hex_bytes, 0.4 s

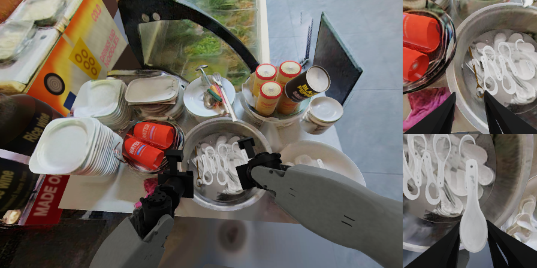R 85 584 132, -1 98 20, 97 -4 24, 38. L -135 564 138, 7 79 60, 99 -1 -10, 41. Base. Camera 737, -12 89 44, 99 14 0

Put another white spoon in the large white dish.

7CE7C17C984D82F80DA878008008008008008008A5800800800
